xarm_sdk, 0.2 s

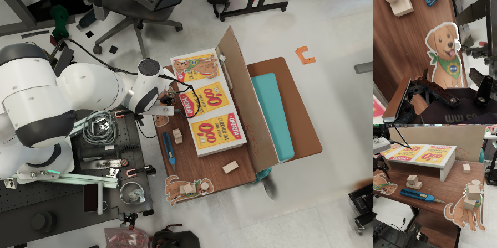R 447 141 9, 1 0 -100, -97 23 -1, 88. Camera 459 -324 1159, 7 30 -95, 98 -21 1
arm.set_servo_cartesian([446.9, 140.7, 8.9, -179.7, 0.2, -103.2])
arm.set_gripper_position(850)

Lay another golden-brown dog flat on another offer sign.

arm.set_servo_cartesian([448.5, 142.7, 5.6, -180.1, 0.2, -103.2])
arm.set_gripper_position(846)
